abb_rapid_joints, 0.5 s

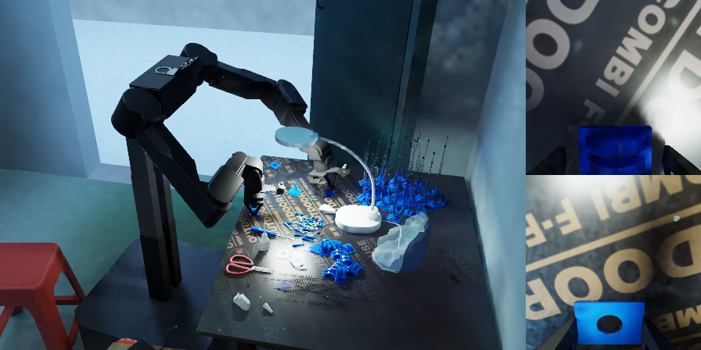R joints -57 19 96 -110 -73 -73 72, 321 -39 14, -1 1 -100, 34 -94 -1, 40. L joints 58 -30 -80 79 72 31 -61, 532 158 13, 26 -9 -96, -29 -96 1, 61. Camera 880 -1461 1204, -29 77 -56, 94 35 0
T_ROB_R: MoveAbsJ [-57.4,19.0,96.2,-109.7,-73.3,-73.4,71.8], vmax, fine, tool0;
T_ROB_R: g_MoveTo 39.8;
T_ROB_L: MoveAbsJ [58.5,-29.7,-80.2,78.6,71.7,30.9,-60.8], vmax, fine, tool0;
T_ROB_L: g_MoveTo 60.9;

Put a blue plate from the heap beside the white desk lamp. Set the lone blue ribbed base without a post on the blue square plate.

T_ROB_R: MoveAbsJ [-58.3,18.1,97.3,-109.4,-73.9,-74.1,71.3], vmax, fine, tool0;
T_ROB_R: g_MoveTo 28.9;
T_ROB_L: g_MoveTo 61.6;
